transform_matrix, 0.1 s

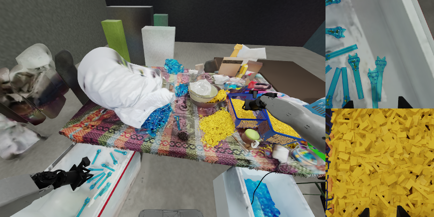R 726 -545 134, 54 -9 -84, -18 -98 -1, 21. L 326 481 1, 35 -31 -88, -66 -75 0, 35. Base. Camera 161 59 715, 69 0 -72, 0 -100 0
right matrix: 0.823 -0.179 0.539 0.726 -0.154 -0.984 -0.092 -0.545 0.546 -0.007 -0.837 0.134; gripper: 0.021
left matrix: 0.661 -0.662 0.353 0.326 -0.584 -0.749 -0.312 0.481 0.471 0.000 -0.882 0.001; gripper: 0.035
base: 0.000 0.000 0.000

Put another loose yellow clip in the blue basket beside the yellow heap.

right matrix: 0.821 -0.182 0.541 0.698 -0.156 -0.983 -0.093 -0.539 0.549 -0.008 -0.836 0.172; gripper: 0.022
base: 0.000 0.000 -0.001
